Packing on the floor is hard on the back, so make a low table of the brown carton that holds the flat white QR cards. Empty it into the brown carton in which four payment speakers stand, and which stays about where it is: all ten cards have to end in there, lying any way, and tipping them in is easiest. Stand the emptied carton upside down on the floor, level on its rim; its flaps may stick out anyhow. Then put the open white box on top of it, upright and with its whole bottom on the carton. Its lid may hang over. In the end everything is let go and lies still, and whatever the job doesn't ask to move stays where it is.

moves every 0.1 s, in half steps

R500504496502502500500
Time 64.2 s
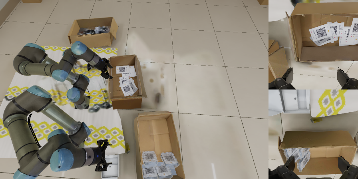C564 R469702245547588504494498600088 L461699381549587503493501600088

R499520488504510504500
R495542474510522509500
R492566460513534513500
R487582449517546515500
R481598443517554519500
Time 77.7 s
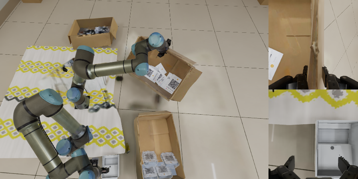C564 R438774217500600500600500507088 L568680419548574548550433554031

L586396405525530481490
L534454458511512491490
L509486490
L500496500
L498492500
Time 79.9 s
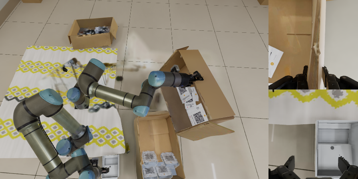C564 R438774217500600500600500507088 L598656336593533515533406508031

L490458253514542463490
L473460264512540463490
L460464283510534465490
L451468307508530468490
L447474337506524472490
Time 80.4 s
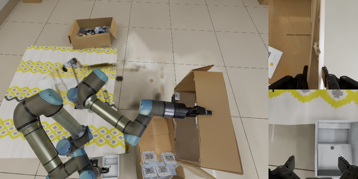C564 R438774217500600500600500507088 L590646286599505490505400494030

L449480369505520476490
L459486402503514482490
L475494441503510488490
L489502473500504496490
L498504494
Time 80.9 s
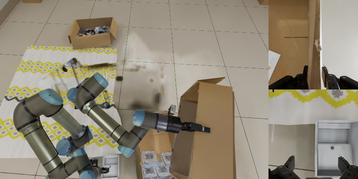C564 R438774217500600500600500507088 L583643269598495481493401493030

L500504498
L502502498
hold
hold
hold
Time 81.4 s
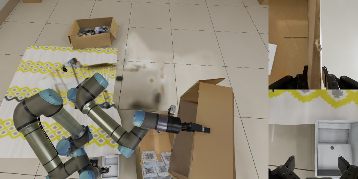C564 R438774217500600500600500507088 L583643269598495481493400493030

hold
hold
hold
hold
L498498500500500498490
L494498498500502494490
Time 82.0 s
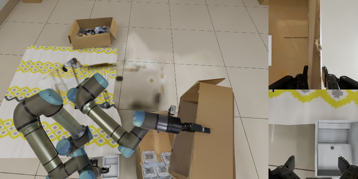C564 R438774217500600500600500507088 L583643269598494481493401493030

L486494495499502488490
L480496491497504484490
L472494490497504478490
L465496490497504474490
L456496492496504470490
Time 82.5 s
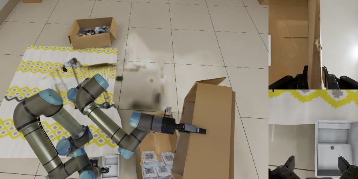C564 R438774217500600500600500507088 L577641268595478479476403495030

L448498497494504468490
L440502501494502466490
L432504506494500464490
L427508510494500464490
L425510516494498466490
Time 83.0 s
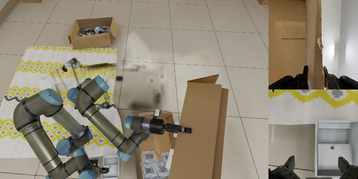C564 R438774217500600500600500507088 L562641269585451480450413500030

L425516520494498468490
L425518522494496468490
L431520524494496472490
L437518522493496476490
L447518519495496480490
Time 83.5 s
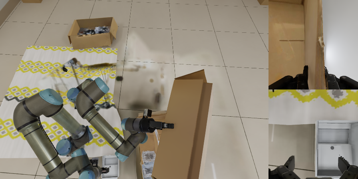C564 R438774217500600500600500507088 L546645275572432485432427503030

L459514516497498484490
L476512507498498492490
L490506503
hold
hold
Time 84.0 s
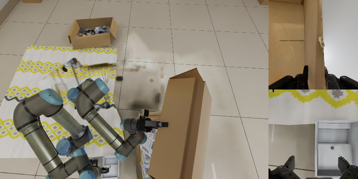C564 R438774217500600500600500507088 L542647276568428487428431503030

hold
hold
hold
hold
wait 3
L499498510500496498490
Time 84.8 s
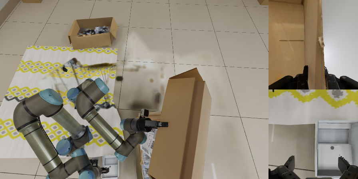C564 R438774217500600500600500507088 L542646276568428487428431503030

L498496538498486494490
L493490580497472490490
L489490622495458488490
L485494653493448488490
L476500677489438489490
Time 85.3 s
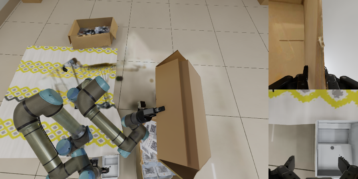C564 R438774217500600500600500507088 L540645300563422509424437484030

L469512691486434491490
L463522694484432495490
L461534692482432499490
L460546678480436505490
L461552660478444507490
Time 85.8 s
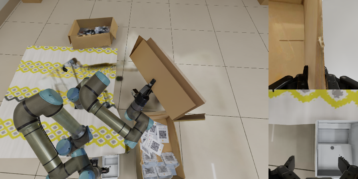C564 R438774217500600500600500507088 L531652343546426549439434456030

L464554638479452509490
L472550611481462509490
L479540581488472507490
L489526547492484504490
L497512520496492502490
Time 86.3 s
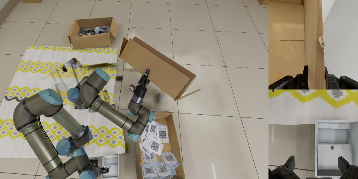C564 R438774217500600500600500507088 L525661364535434567454426451030

L500504504
hold
L502502496
L502502496
L502502496
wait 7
L503506520502500498490
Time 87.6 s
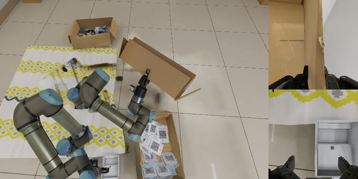C564 R438774217500600500600500507088 L526661364535435567455425451030

L510528571506494496490
L516560645510490493490
L512592713513484491490
L493614760515484491490
L468626785514484495490
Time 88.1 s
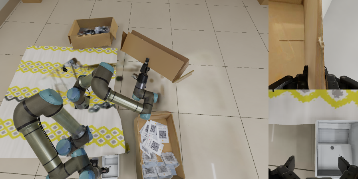C564 R438774217500600500600500507088 L527678405525427564456433441030

L470584685508492498490
L454582676506494500490
L442582673504494500490
L420600712504492500490
L443564629
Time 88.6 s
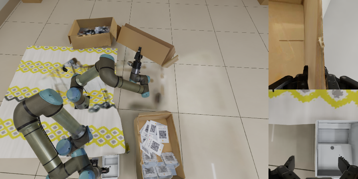C564 R438774217500600500600500507088 L515699448521425562460435435030

L471530556
L491506512
hold
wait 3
L493516488496498502490
L480558457486498507490
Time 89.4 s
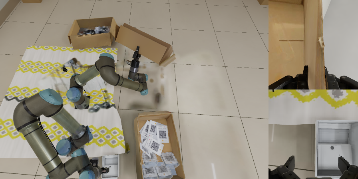C564 R438774217500600500600500507088 L512703451521426563461434436030

L460608424473498517490
L439636404467500522490
L433628414469500524490
L447588441479500519490
L473540474489500509490
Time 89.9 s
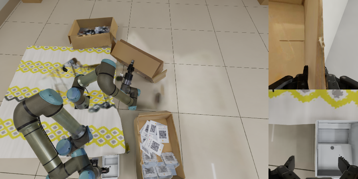C564 R438774217500600500600500507088 L500728434531444577472417451030

L492510496
hold
hold
hold
hold
L500500500500500500540
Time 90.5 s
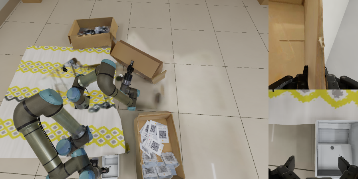C564 R438774217500600500600500507088 L500729434531445577473417452030

L500500500500500500540
L500500500500500500540
L500500500500500500540
L500500500500500500528
L500500500500500500515
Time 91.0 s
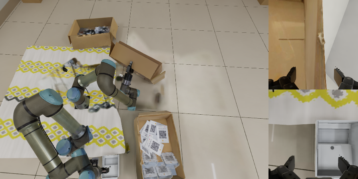C564 R438774217500600500600500507088 L500729434531445577472417452078

hold
hold
hold
hold
hold
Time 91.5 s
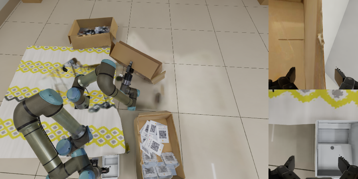C564 R438774217500600500600500507088 L500729434531445577472417452079

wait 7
L502500498498500500500
L504502494492500504500
L507504486482500507500
L507508478471502512500
L506514468463502516500
L500520458457502520500
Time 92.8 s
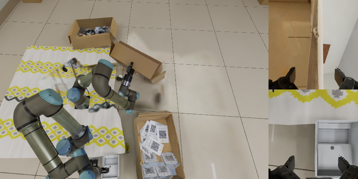C564 R438774217500600500600500507088 L501730429536464586479407469079

L491526445455500523500
L479532439452500527500
L470536432454500529500
L458538430456500530500
L450536429460500530500
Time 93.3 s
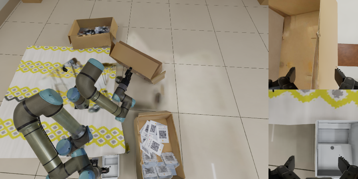C564 R438774217500600500600500507088 L495738415539505592501400505079

L444534435466500528500
L447528445473500524500
L456522459481500519500
L471512474487500511500
L487506489494500506500
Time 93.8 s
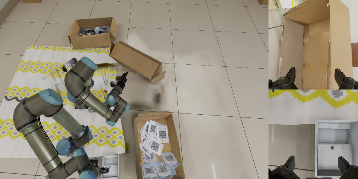C564 R438774217500600500600500507088 L485743405536527589516404523079

L496502496
hold
hold
hold
L497498510496494498500
L488492535486480495500
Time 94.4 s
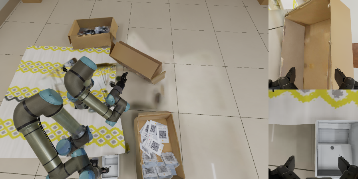C564 R438774217500600500600500507088 L485743406534529589515404525079

L472480569469460490500
L452462597453442483500
L434442612441428475500
L415422617438422468500
L400402611436420462500
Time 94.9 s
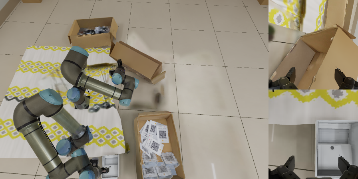C564 R438774217500600500600500507088 L471731428499562579478423560079

L386386596440426459500
L384378574446432455500
L391382552456444457500
L412402533466456466500
L443436519479474479500
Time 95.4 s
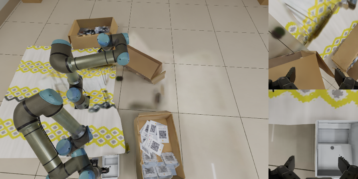C564 R438774217500600500600500507088 L448706442493588548430461560079

L474472507491488489500
L492494502
hold
hold
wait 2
L502502506498496498500
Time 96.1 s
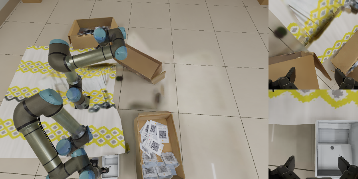C564 R438774217500600500600500507088 L446704443494589545427465559079

L505508524488484493500
L509516555479470487500
L509524587469458478500
L504526614466450470500
L490528634464446466500
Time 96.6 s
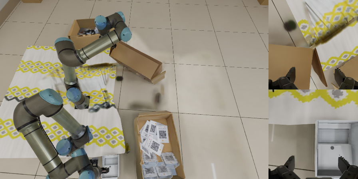C564 R438774217500600500600500507088 L447708460499597525409489540079

L476528645468448464500
L464526640474454464500
L461522616482462469500
L470514576489476481500
L486508533494490492500
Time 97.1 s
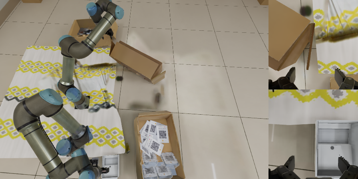C564 R438774217500600500600500507088 L440712485516598511402515511079

L498502508
hold
hold
hold
L508528506
L525588513
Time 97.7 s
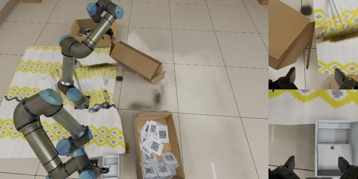C564 R438774217500600500600500507088 L441715486517598511402516511079

L537642516
L532632508
L514568501
L504516498
L500498500
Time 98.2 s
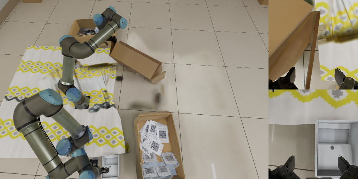C564 R438774217500600500600500507088 L445735488517598511402515511079

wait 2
L492498500500494500500
L478500499500484500500
L474500499500480500500
L482500499500488500500
L494500500
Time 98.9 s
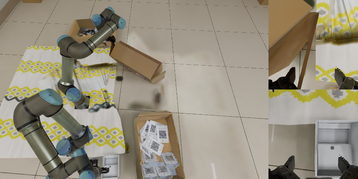C564 R438774217500600500600500507088 L442735488515598512401515502079

hold
hold
hold
hold
L500500500500500500460
L500500500500500500460
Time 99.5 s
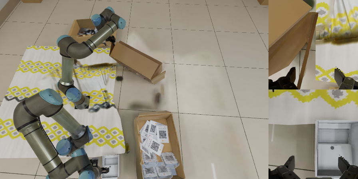C564 R438774217500600500600500507088 L442735488515598512401515502079

L500500500500500500460
L500500500500500500460
L500500500500500500460
L500500500500500500461
L500500500500500500473
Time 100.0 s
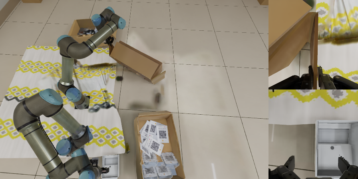C564 R438774217500600500600500507088 L442735488515598512401515502010

L500500500500500500488
L500500500500500500492
L500500500500500500492
L500500500500500500492
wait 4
L495500490504500498492
L489500479508500496492
L484498471512500495492
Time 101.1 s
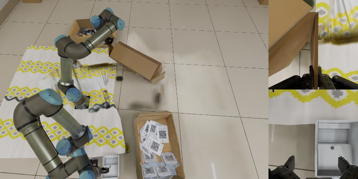C564 R438774217500600500600500507088 L440735485517597515401517502009

L485498473512500493492
L483498473512500493492
L485498473510500493492
L489498479508500496492
L489500479508500496492
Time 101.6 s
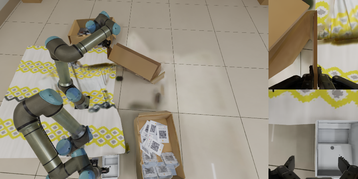C564 R438774217500600500600500507088 L437735480521595523402521504008

L489504479508500494492
L485506473508500492492
L485506473508500492492
L486506471510500495492
L485506473510500495492
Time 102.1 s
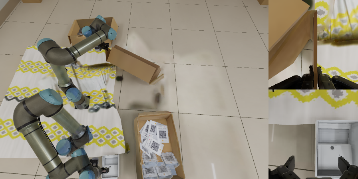C564 R438774217500600500600500507088 L433736474526592530403525506008

L491504479508500496492
L491506481506500494492
L489508479506502494492
L485512473506502492492
L487512473506502494492
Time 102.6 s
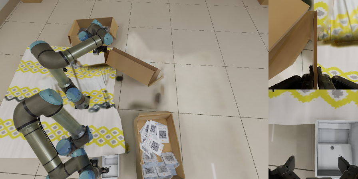C564 R438774217500600500600500507088 L430737469530589535405529508008

L487512473506502494492
L487512473506502494492
L489510479
L491512479502502496492
L489512479502502496492
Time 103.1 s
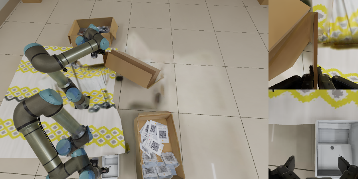C564 R438774217500600500600500507088 L427740463534586538406533510008

L487516473502502494492
L487516475502502494492
L487516475502504494492
L487516475502504494492
L491510481
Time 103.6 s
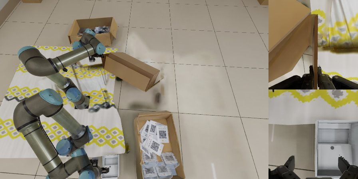C564 R438774217500600500600500507088 L424743458538584539408536513008

L491512481500502496492
L491514479500504496492
L489518475500506496492
L489518477502504496492
L487518477502504496492
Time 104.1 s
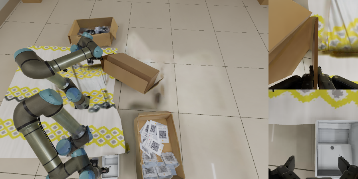C564 R438774217500600500600500507088 L422747453542582538409539516008

L487518475500504494492
L491512481
L491514483500504496492
L491516483
L489522479502506496492
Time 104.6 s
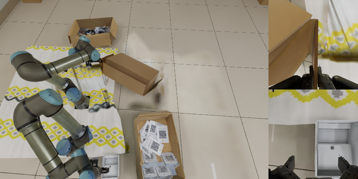C564 R438774217500600500600500507088 L419750448546581537411542519008

L489520479502504496492
L489522479502506494492
L489520477500504496492
L493516484
L493516486500504498492
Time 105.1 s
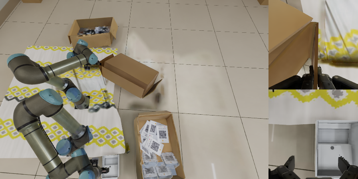C564 R438774217500600500600500507088 L417755444549579536413544522008

L493520486502504496492
L489524481502506496492
L489524479502506496492
L491522479500506496492
L491524479500504496492
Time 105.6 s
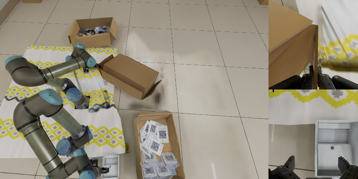C564 R438774217500600500600500507088 L414760440553577535415546526009

L495516488
L493518488502504498492
L493520488502506496492
L491528481502506496492
L493526484502506496492
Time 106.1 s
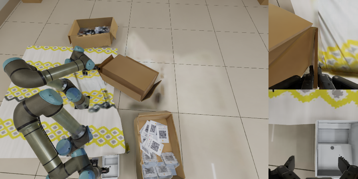C564 R438774217500600500600500507088 L412765436556576534417548529009

L493524484502506498492
L493522488502506496492
L495518488
L495518490
L496516492500504498492
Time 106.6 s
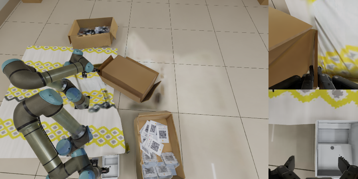C564 R438774217500600500600500507088 L411770433558574533419549533009

L496516494
L498514494
L498514492502502500492
L498512494
L498510496502504498492
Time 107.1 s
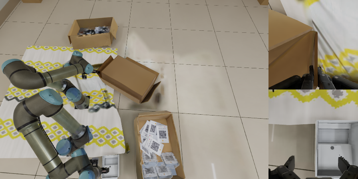C564 R438774217500600500600500507088 L410773432560573533420549535008

L498508496
L498508496
L498508496
L500508498
L500508496
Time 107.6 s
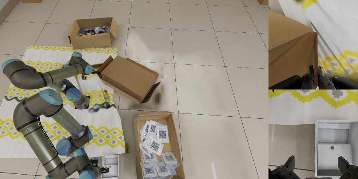C564 R438774217500600500600500507088 L410775431560573532421550536009

L500506496500502500492
L498504498
L498504498
L500506498
L500506498
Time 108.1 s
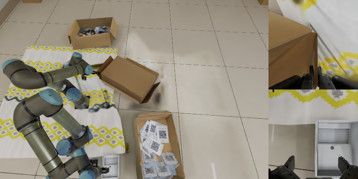C564 R438774217500600500600500507088 L409776431561573532421550536009

L500506498500502498492
L498504498
L498506498
L500504498
L500506498
